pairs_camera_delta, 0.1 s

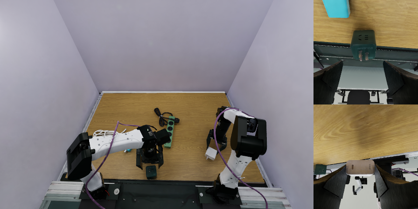R 328 266 784, -17 87 46, 86 36 -37, 53. L -34 323 700, 1 68 73, 100 -5 3, 82. Camera 828, -3 -67 -74

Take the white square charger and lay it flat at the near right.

R: position x=+1 y=+11 z=+14 rotation rx=+0.6 ry=+0.1 rz=+0.3 grip=-14 | L: position x=+0 y=+16 z=+17 rotation rx=-0.1 ry=-0.5 rz=-0.4 grip=+1
